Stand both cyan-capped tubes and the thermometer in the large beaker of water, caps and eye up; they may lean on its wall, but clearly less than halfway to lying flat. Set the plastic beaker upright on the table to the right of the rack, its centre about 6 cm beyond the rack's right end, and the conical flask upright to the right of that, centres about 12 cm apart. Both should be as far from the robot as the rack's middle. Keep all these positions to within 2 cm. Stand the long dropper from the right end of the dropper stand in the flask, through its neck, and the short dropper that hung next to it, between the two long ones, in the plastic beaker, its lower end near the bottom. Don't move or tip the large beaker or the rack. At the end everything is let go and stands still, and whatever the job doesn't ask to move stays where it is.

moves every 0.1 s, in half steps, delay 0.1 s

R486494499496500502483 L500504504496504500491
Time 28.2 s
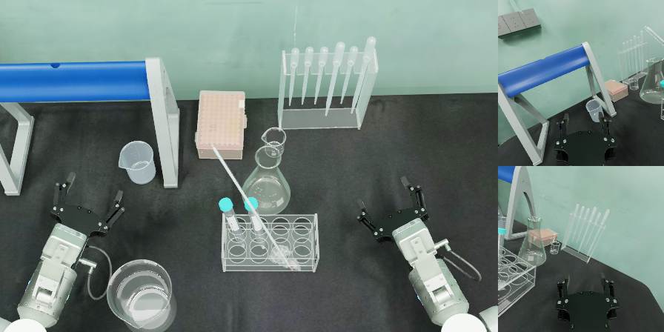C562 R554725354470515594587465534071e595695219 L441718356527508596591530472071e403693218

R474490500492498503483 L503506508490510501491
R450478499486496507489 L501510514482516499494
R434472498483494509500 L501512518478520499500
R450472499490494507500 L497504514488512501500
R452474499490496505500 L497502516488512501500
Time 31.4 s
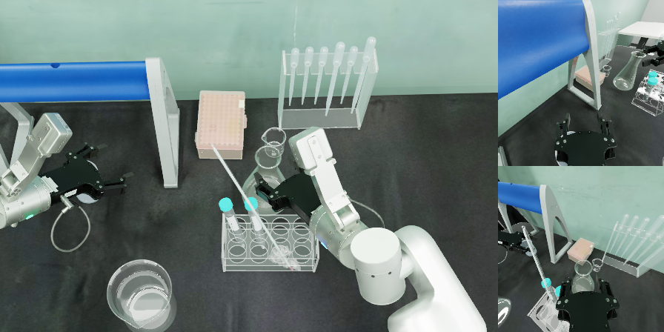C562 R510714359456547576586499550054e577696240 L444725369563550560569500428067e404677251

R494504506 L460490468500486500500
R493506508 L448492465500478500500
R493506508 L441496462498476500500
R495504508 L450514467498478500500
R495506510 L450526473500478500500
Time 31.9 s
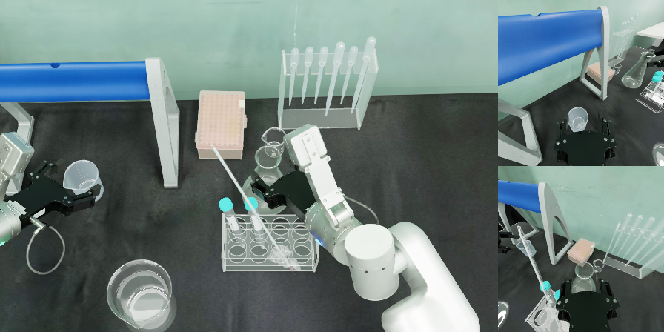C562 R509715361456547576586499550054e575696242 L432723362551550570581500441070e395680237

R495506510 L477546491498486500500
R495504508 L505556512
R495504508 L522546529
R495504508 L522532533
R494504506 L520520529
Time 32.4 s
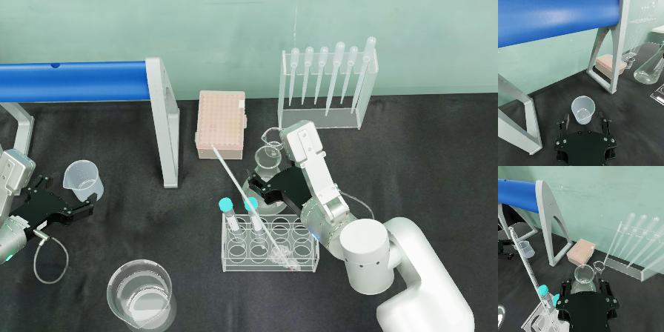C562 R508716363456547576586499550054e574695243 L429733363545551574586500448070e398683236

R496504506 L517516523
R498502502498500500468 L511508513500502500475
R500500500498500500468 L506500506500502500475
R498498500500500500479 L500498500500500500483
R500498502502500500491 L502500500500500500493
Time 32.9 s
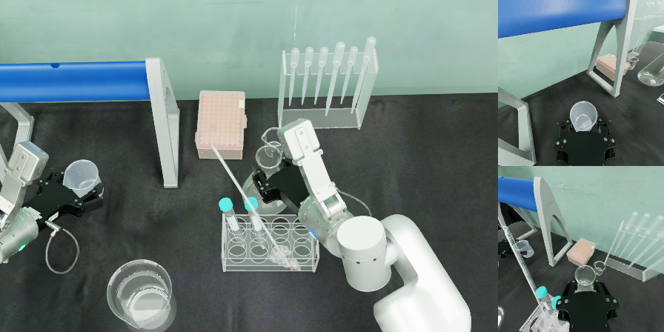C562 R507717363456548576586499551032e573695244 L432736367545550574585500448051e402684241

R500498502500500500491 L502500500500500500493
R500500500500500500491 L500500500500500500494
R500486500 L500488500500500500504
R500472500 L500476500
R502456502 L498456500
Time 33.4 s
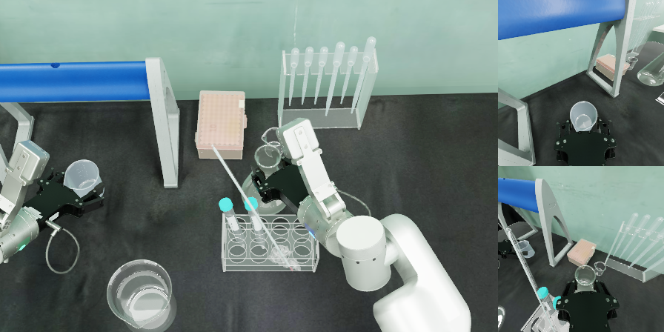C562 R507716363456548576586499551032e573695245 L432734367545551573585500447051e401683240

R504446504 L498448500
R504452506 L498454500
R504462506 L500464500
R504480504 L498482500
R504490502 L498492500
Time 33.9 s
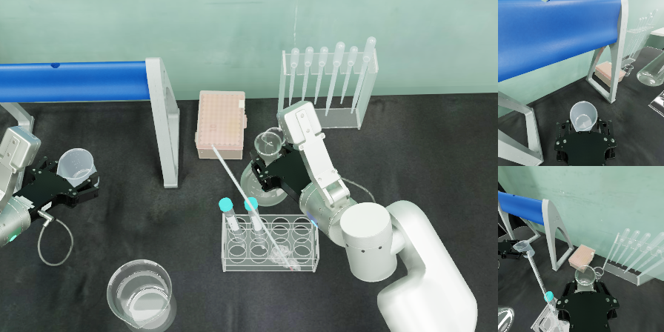C562 R506706364456548576586499551032e573693246 L432725367545551573585500447051e398682239

hold
hold
R504500502
hold
hold
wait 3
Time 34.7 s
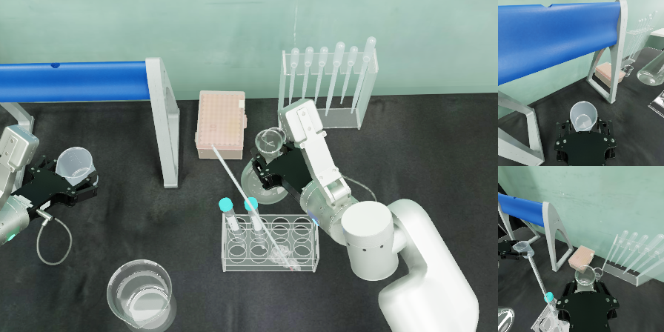C562 R507705364456547576586499551032e573693246 L432724367545550574585500448051e398682238

hold
R508500499 L509488489
R516500499500502500490 L519474477
R524500500500506500490 L530460464502498500500
R528502500500506500490 L533454456
R526502500500504500490 L535456454
R532500500500506500490 L535456456500500500500
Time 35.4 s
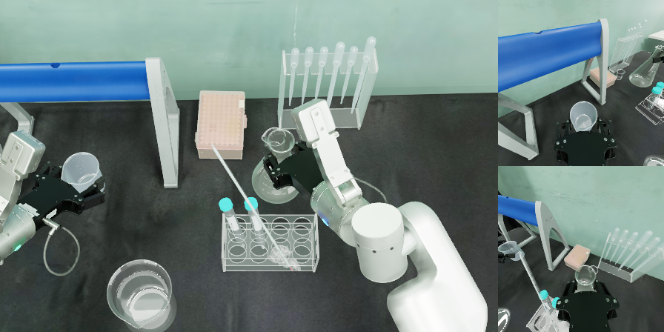C562 R512706364459547578588499548032e575694245 L437716360544550574586500449051e395683232

R536500500500508500490 L537456456
R540502499500508500490 L541454453500498500500
R526502498 L526472470
R528500496500506500490 L536476472
R534500494500508500490 L544474467500498500500
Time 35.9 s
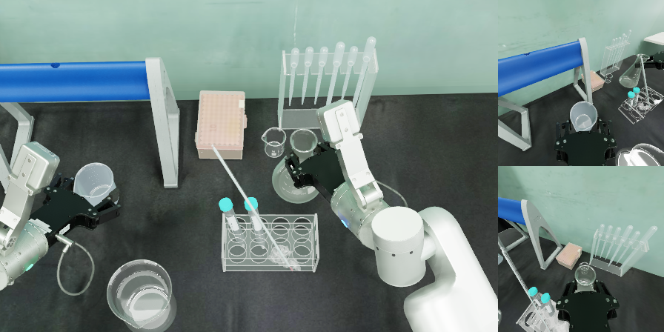C562 R520706364463547580591499542032e577694242 L445707350543551575587500451051e393684225

R542502493500508500490 L562466462
R528502494 L541480475
R528502492500506500490 L545486481502498500500
R533500490500508500490 L557490478
R541502487500508500490 L580486471500500498500
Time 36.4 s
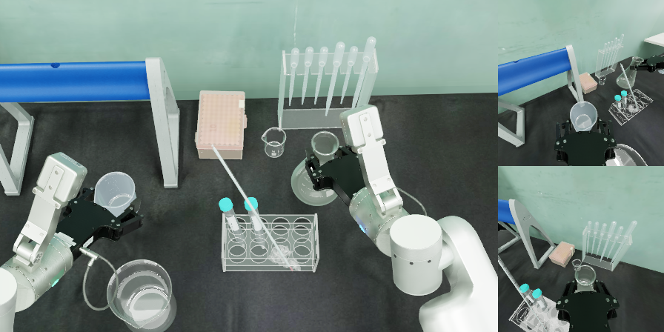C562 R529706363468547582593499537032e580696239 L456702343540551576588501453051e397687223

R527502490 L551492481
R527502488500506500490 L553496485502500498500
R531500486500508502490 L561502484502496500500
R539502481500510500490 L583502477
R525502486 L555500486e525512510
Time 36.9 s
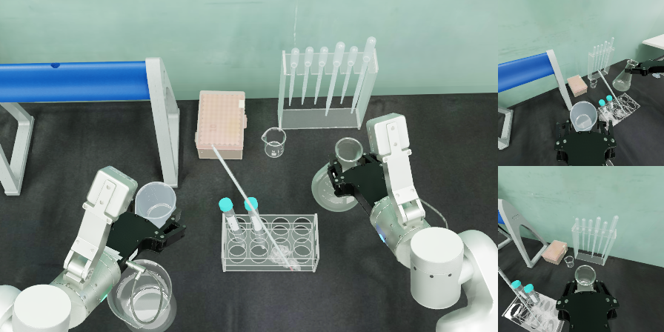C562 R537706360474547584595499530032e582697234 L470701339539550577589501455051e406694223

R523502486500504500490 L551498487500500498500
R531500482500506502490 L561496486500496500500
R539502479500510500490 L581496481
R523502484500506500490 L557498486e527508512
R523502484500506500490 L553498487500500500500e525506512
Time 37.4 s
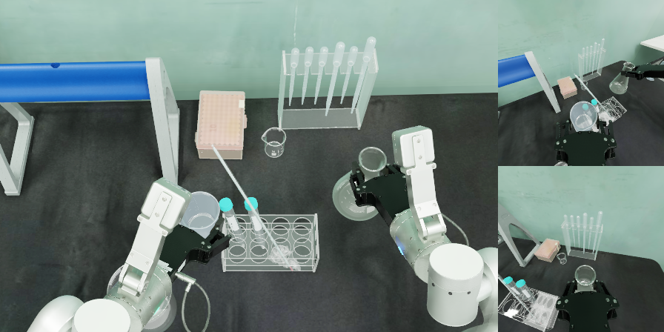C562 R545706356479547586597499524032e584698229 L485701335538551577590500456051e416698225

R531502480500508500490 L561498486502496502500
R537502476500508500490 L581498481
R523502484e515498481 L555502486
R525502484500506500490 L553502487498500498500
R531502480500508500490 L561502486
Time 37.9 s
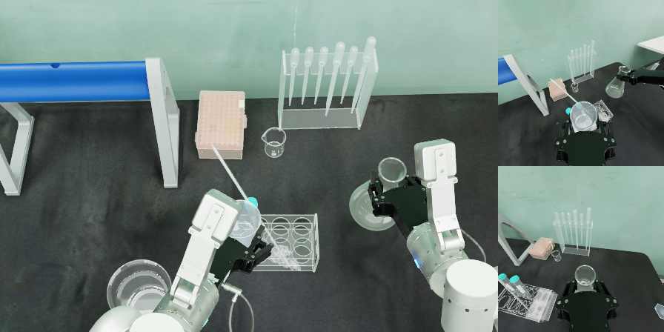C562 R552706352484547587598499519032e586699223 L498701332536550579591500458051e425700227

R535502476500508500490 L581500479500498498500e549506513
R525502484 L551502485e523500515
R525502484500506500490 L553502489
R531500480500508500490 L562504492500498500500
R537502478500508500490 L581506485
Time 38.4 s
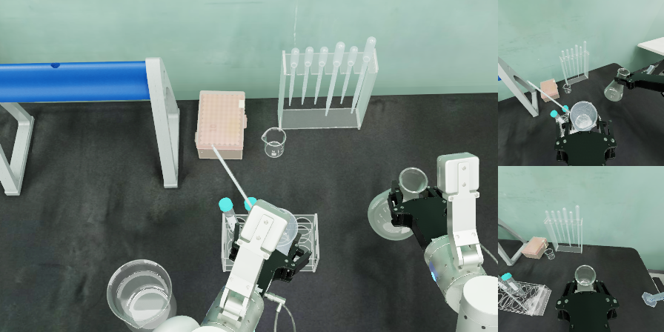C562 R560706347490547588599499512032e587700218 L512701328534550579592500460051e434701229

R523502484 L556504490e527496518
R523502484500506500490 L550516499500498500500e516492527
R527500482500508500490 L553524511
R533502480500508500490e512496475 L572532505
R519502487e513494483 L546520503500498502500
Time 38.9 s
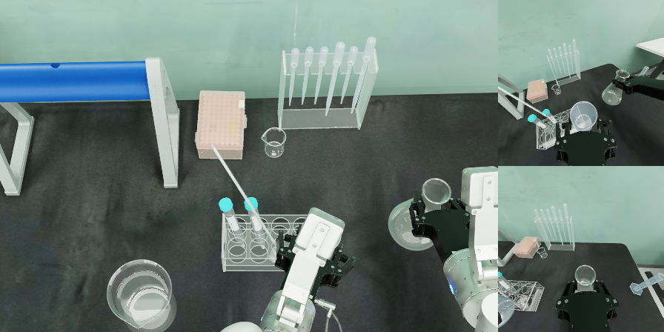C562 R567707343495547588600499506032e588700212 L527706328533551580593499462051e443700233

R517506489500504500490 L537528512
R517508487500504500490 L540540524e510484535
R521512485500506500490 L546554527500498500500e513480543
R513508491 L527530520
R506514496 L527534520
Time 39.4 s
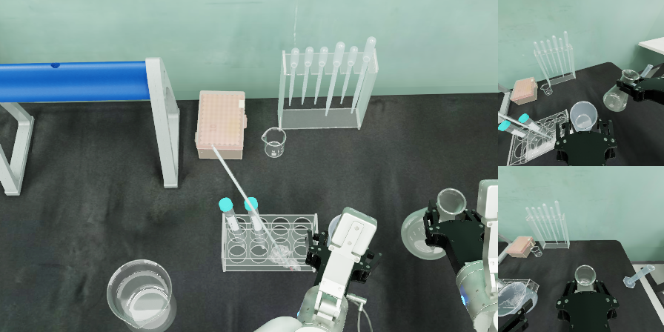C562 R572708340499547588600499502032e590699208 L537715332531551580593499464051e449698238

R502518498 L534544528
R502526496 L536552530
R500518496 L523530517e512480531
R498514498 L515528511e504482530
R498512500 L511530513504498502500
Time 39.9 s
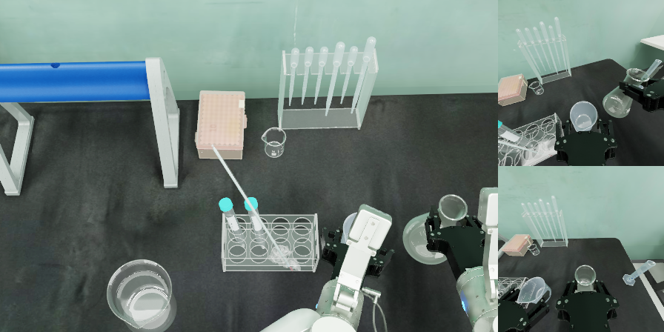C562 R574712340499547588600499501032e590699206 L543724337531551580593498464051e454695243

R498514498 L509536509
R496510498 L512524505
R496510500 L506520504e499488520
R496508500 L504516502e493488520
R496508498 L498514504
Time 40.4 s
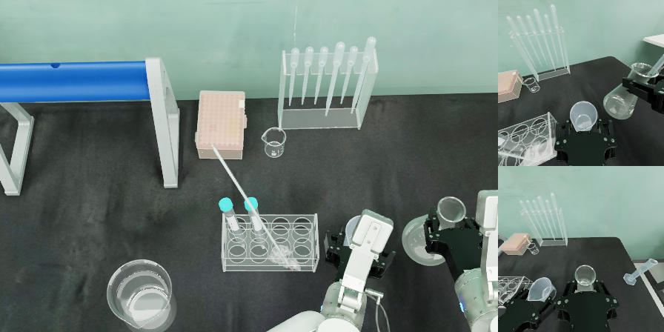C562 R574714340499547588600499501032e590699206 L545731338531551581594498465051e455693246

R496508498 L498514502
R496510498 L500514502
R496512500 L502514500
R496510500 L504514500e499492514
R496508498500500500522 L504508498500502502514e497492514
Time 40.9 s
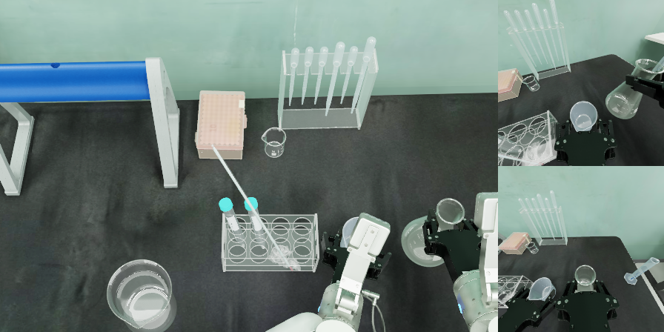C562 R574716340499547588600499501032e590699206 L545735339530551581594499466051e455692247

R496504498500500500522 L498498504502502504512
R496504498500500500517 L498500502500500502508
R496504498
R494504498
R496502500
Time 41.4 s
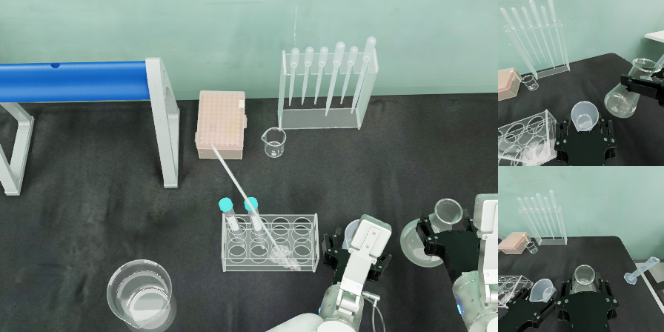C562 R574716340500547588600499501053e590699205 L545736339530551581594500465062e455691249

hold
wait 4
R500482496 L498482496
R501462492 L497464492
R502436500 L495440490
R503424508504500500500 L489428487
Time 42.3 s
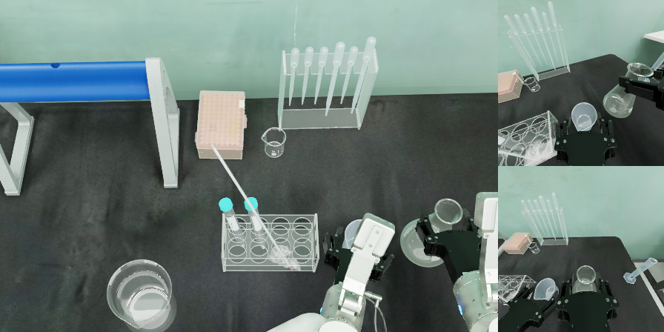C562 R573712338499548588600499501053e590699206 L545731337530551580594501465062e453691249

R502436538510500499500 L473434492501496490500
R502458562512500501500 L460446499501492486500e454502505
R498478570510500501500 L450462499501490486500e450502503
R489476571510500499500 L448456503503492486500
R478476570510498499500 L442458502501490484500
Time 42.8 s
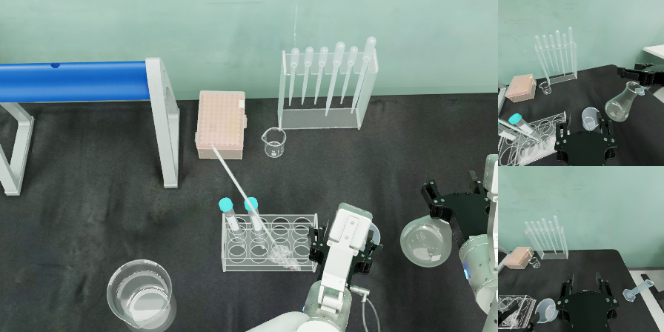C562 R573701350500541591600499501053e589699217 L537718336530548582595493470062e444692249

R472474568512498501500 L436460502501488482500
R485484543506500502500 L462476500501492488500
R476486540506498502468 L460480501501492488468
R467480550510500499468 L448472501501490484468
R458478559510498499479 L432468502501488482478e449504481
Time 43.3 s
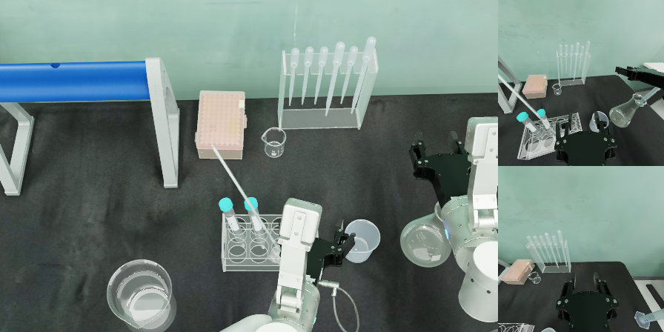C562 R568696364499534594600499501034e585698228 L525709336529544585595481477044e435694246

R470484538506498502500 L456480501499492488495
R472484536506500502500 L454482501501492488500
R465482546510500499500 L444478502501490484500
R453478555510498501500 L430478502501488482500
R470486536 L456486501501492488500
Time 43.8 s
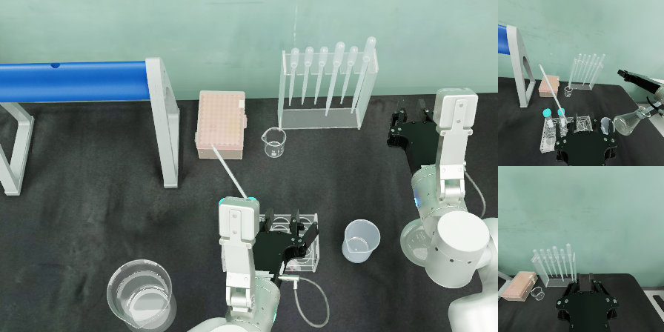C562 R559692375499526596600499501022e579696238 L511704337527540588594469485031e425695241

R474486532506500500500 L462490500501494490500
R474486534508500499500 L462488500501494488500
R470488532 L458490501499492488500
R478490525504500500500 L466492500499494490500
R483490521 L472492500501494492500
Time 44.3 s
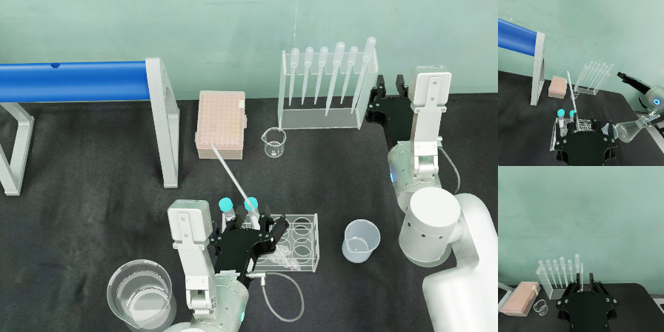C562 R553689384499521598600499502022e574694245 L501701337525537589591459491031e419695236

R489496515502500500500 L480496499502496494500
R493494512504500502500 L486496499
R491494511 L486494501500498496500
R489496511 L484494501
R491494513502498500500 L484496501500496496500
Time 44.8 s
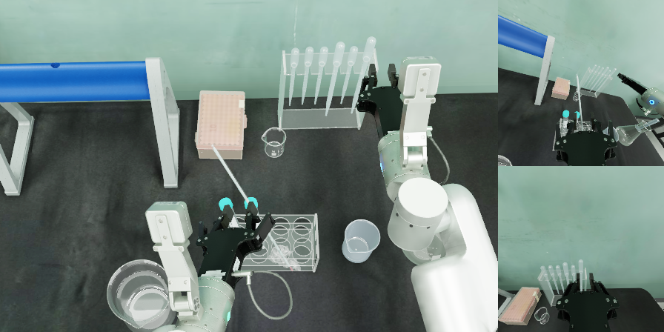C562 R550687387499519598600499502022e572693248 L497700337525535590589456493031e416695234

R493496512 L484496501502496496500
R495498508 L488496499
R494496504 L492498499
L496496500
hold
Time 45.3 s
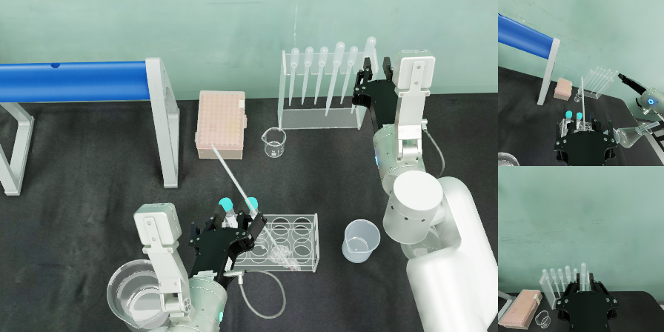C562 R548686389498518598600499502022e570691250 L495699337524535591589454494031e415695233

hold
hold
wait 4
R499504520 L507508518
R498508538 L514518535
R499508550 L515520549
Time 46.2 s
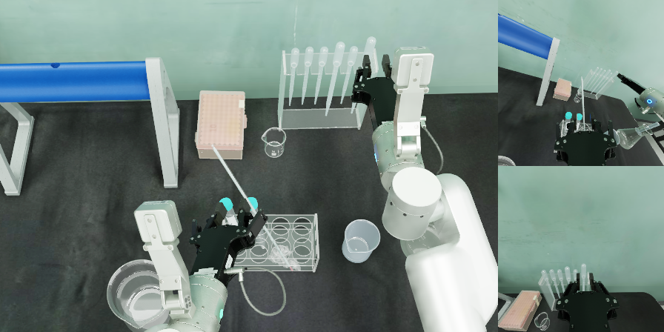C562 R548687392498518598600499502022e570690252 L495700339524534591588454494031e416695234

R499506554 L515520553
R499504546 L513514545
R498502534 L508512536
R499500518500502500486 L505506518500500498476
R500500506500502500486 L502502506500500498476
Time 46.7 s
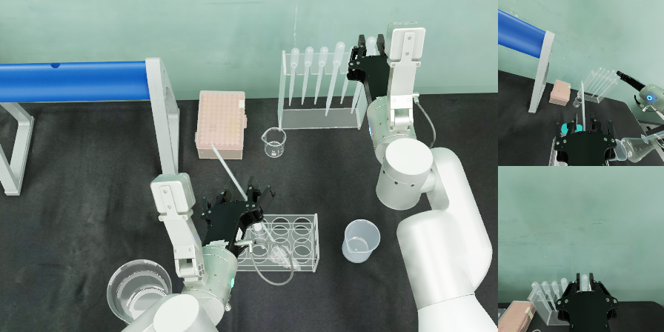C562 R548689402498518598600499502019e565683260 L498704349524534591588454494026e421695239

R500498502500500500491 L500498502500500500485
hold
hold
hold
hold
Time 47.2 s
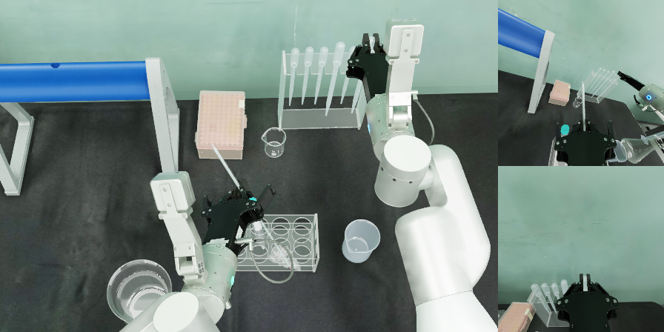C562 R548689403498518598600499502008e565683261 L498704350524534591588453494005e421694240

R502486500 L502492500502500504500
R502474500 L504482498505500508500
R502456500 L508466495511500511500
R504450500 L510454495513500513500
R504428502 L512444493513502515500
R504412502 L512434493515502515500
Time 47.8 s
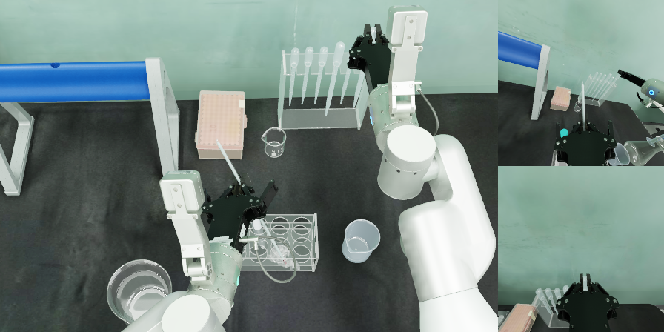C562 R547681402498519598600499502008e566681262 L499698349520530593592462492005e422693242

R504392502 L500426502511502509500
R504388500 L491422511506502504500
R505402480 L481420517
R505420460 L479426517
R506458466 L485450513
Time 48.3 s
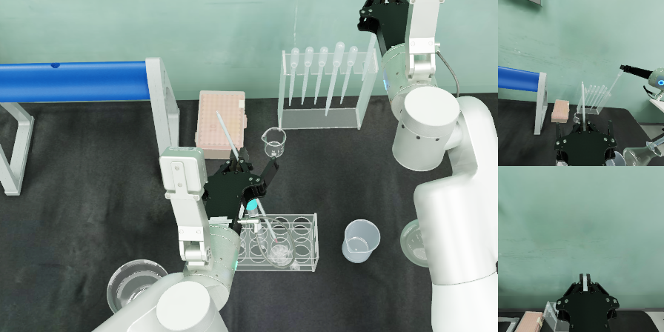C562 R547659400498519598600499502008e567677265 L497680351520526594594468489005e421690247

R505482480 L490470507e506500504
R505496486 L496486502e508504499
R505494488 L498488502
R505494488 L498490502
R504498494 L500492500
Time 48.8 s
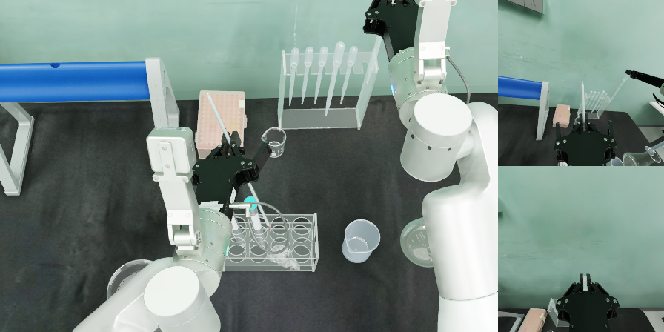C562 R548654395498518598600499502008e568679263 L495675353519526595594468489005e422689248

R504498498 L500494498
hold
hold
hold
hold
hold
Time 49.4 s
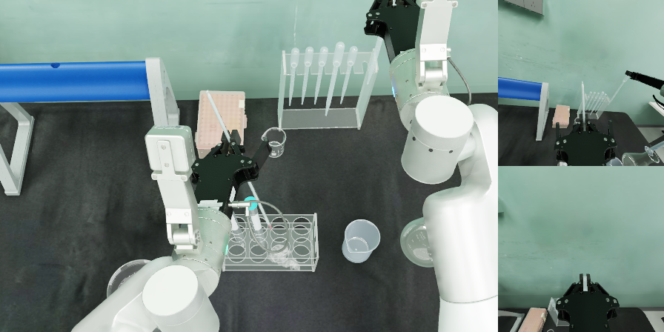C562 R548654394498518598600499502008e568679263 L495674352520525595594468489005e422689249

hold
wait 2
R507500484 L488498493498500502500
R514500467500502500500 L475496488
R525500448500504500500 L461490480498502502500
R528500438500506500500 L454492475496502504500
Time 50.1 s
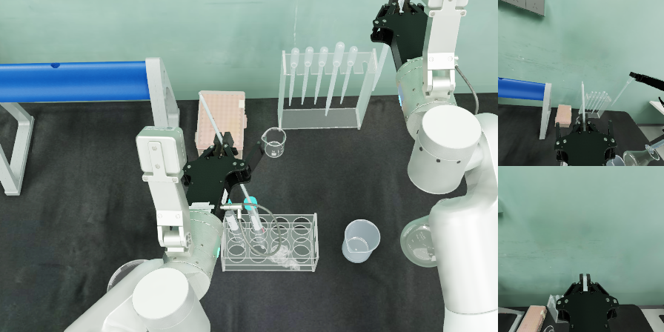C562 R550654390499519598600499501008e570682260 L492673351520527594594469489005e419689247

R528500442 L454490477496500504500
R526500442500504502500 L454490475496500504500
R532500438500506502500 L448490471496502506500
R532498434500506500500 L444488470496502506500
R532500434 L442488472496500506500e464496468
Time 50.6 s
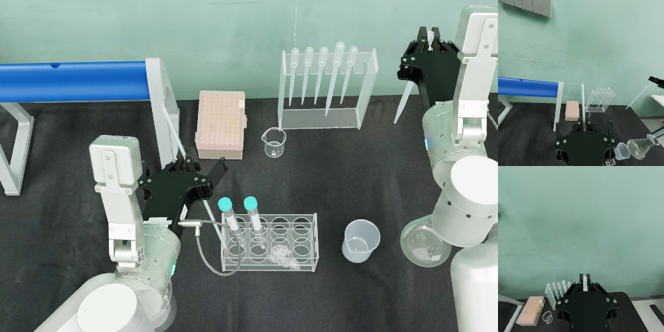C562 R558653374504519598600500496008e573690251 L480670344520531593596473488005e409687242

R532498434500504500500 L442488472496500506500e466496468
R534500432500506502500 L442490470494502506500
R532500432500506502500 L442488472494502506500
R534500434500506500500e527518454 L442486472496500506500
R532500434500506500500e531514452 L444488472496500506500
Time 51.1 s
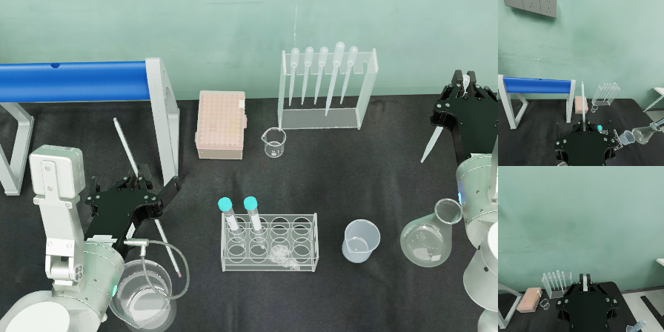C562 R566653357508519598600500492008e575697240 L466668336520537591597478488005e399684235

R534504434500506498500 L452502475
R532508434500506500500 L457514479498500504500
R527510448 L469520484
R514532471e531506448 L484534493
R507554486e540502439 L496550498498500500500
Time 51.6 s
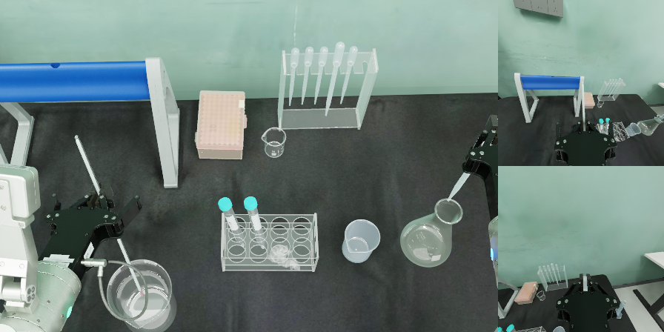C562 R573654343512519597599501487008e580700229 L456669331519538590597481488005e390680226

R504572494496502498500 L500566498492500501500
R498576500494500500500 L498568500490498499500
R496580506490498501500 L498568500490498499500
R501582508488500501500 L500572500490498499500
R498558506492500501500 L502552500492498499500
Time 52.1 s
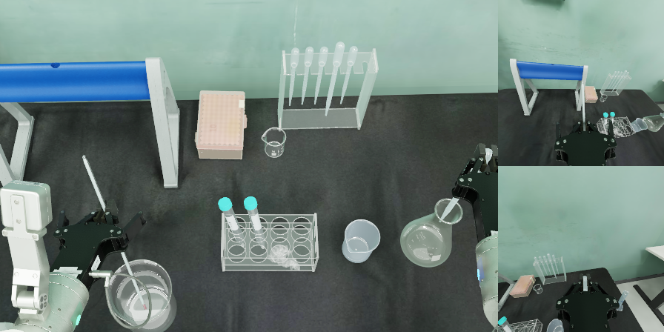C562 R574670342513522597599501486008e585701217 L455683332518543588597480490005e389681221

R496558506492500501500e511496487 L502552502490498497500
R499562508492500501500e511496487 L500552502492498497500
R500558506490500501500 L500548502492498499500
R498548506492500501500 L500538500494500498500
R496540506 L502530500496500498500
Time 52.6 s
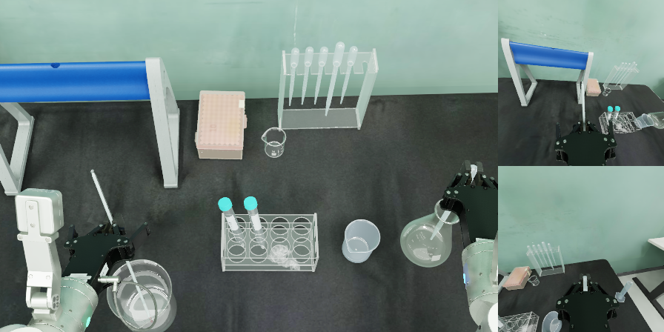C562 R574684344514529595599501486008e586701214 L455694332518548586597478493005e390683219

R496540504494498500500 L500528500496498498500
R498528502 L502518500
R498522502 L502516500
R496520502 L502518498498500500500
R496522500 L502520498
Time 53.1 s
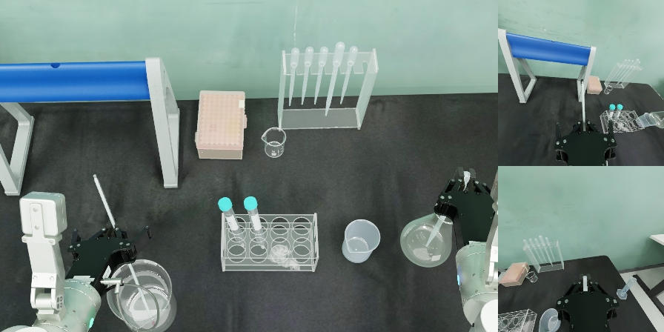C562 R574691345513531594599500486008e587701213 L455699332517550585597477494005e391683219

R498514500498500500500 L502514500
R498514500 L502514498498500498500
R498514500 L502514496
R496518500 L502516496
R496516500 L502514498
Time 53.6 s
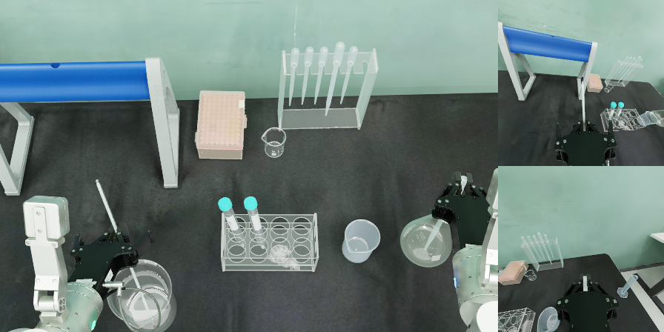C562 R574694345513532594599500486008e587701212 L455702332518551584597476494005e391683218

R496510500498498500516 L502510498498500500518
R498504500498498500516 L502506500498500500518
R498502500500500500511 L502504500500500500512
hold
hold
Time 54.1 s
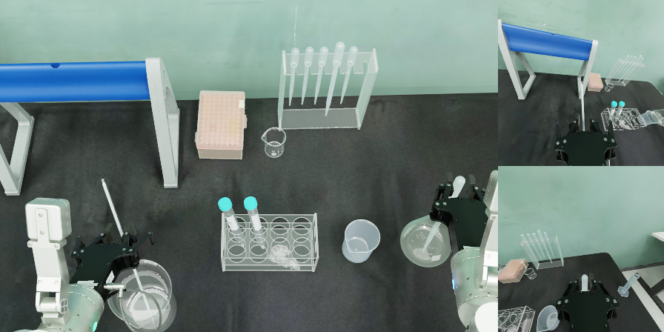C562 R574695345513532594599500486023e587701212 L455703332517551584597476494021e391684218

hold
hold
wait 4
R500482498 L497494490
R500466494 L497488480
R490444505504498500500 L498478466
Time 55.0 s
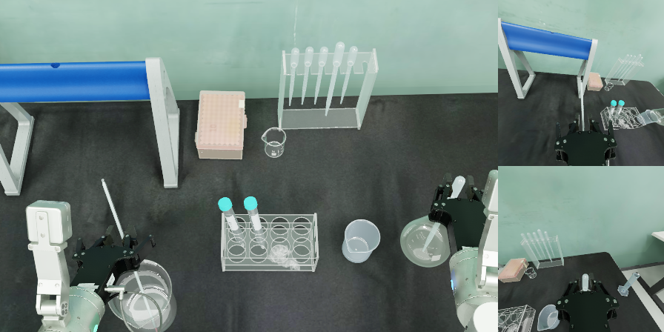C562 R574694344513533593599500486023e586701213 L456703330518551584597476494021e391684217

R483438515 L501474456
R470464538506496500500 L524488468498496500500
R459492555510494501500 L543506487494494500500
R457514555506494500500 L556510494
R459516555506494500500 L554510503496496500508
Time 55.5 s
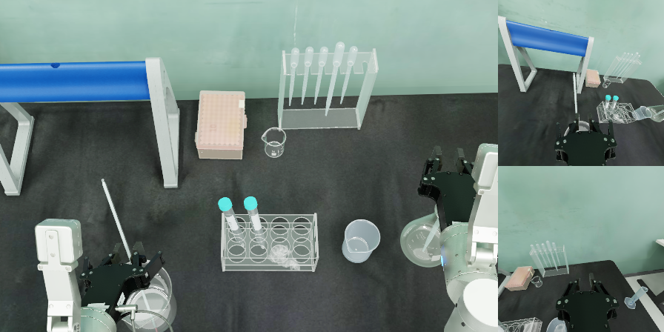C562 R568687352510529595599500489023e584700221 L461701323515553583597476498021e394686216

R458516559508494499500 L555516507494494500508
R462520557506494500500 L559512510496496498505
R459522555504494500490 L553512517496496500500
R461524555506494500490 L554514523496496500500
R459524553506494500494 L552512527496496500500e574528525
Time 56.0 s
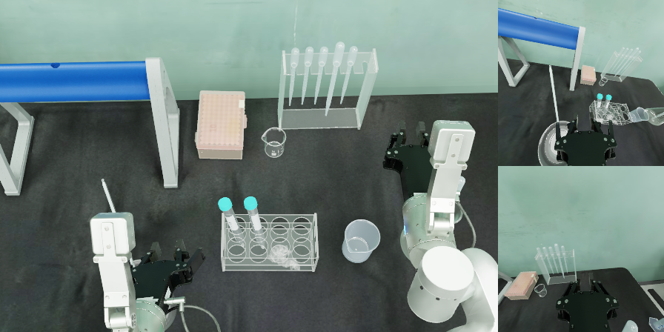C562 R558692366505523597600501494018e580699231 L473705326511557581597477503028e408694224

R463530552504496498500 L546512529496496500500e576526523
R461530553506496498500 L546512533496494498500
R463532550506494500500 L540510534496494500500
R478520529 L525504520
R486514525 L517502517e538508504
